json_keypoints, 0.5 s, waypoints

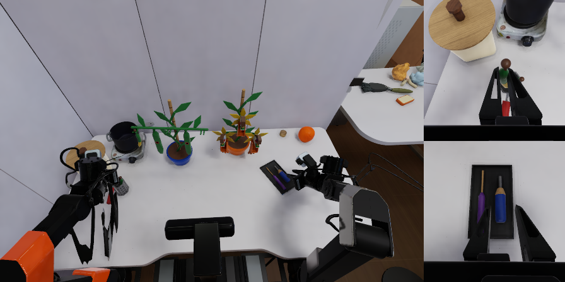R 351 -341 68, 67 37 -65, 49 -87 0, 30. L 321 367 164, 76 29 -58, 27 -95 -13, 11. Camera -88 -18 814, 64 -1 -77, -2 -100 -1
{"right": {"points": [270.6, -385.5, 145.1, 338.5, -319.2, 67.6, 362.8, -362.7, 67.6]}, "left": {"points": [230.1, 332.0, 233.8, 325.3, 352.4, 161.9, 316.9, 382.2, 166.1]}}

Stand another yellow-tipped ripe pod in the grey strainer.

{"right": {"points": [286.1, -377.3, 107.2, 353.8, -310.8, 29.6, 378.2, -354.6, 29.5]}, "left": {"points": [230.5, 332.2, 190.7, 324.0, 358.5, 119.5, 318.5, 377.5, 122.2]}}
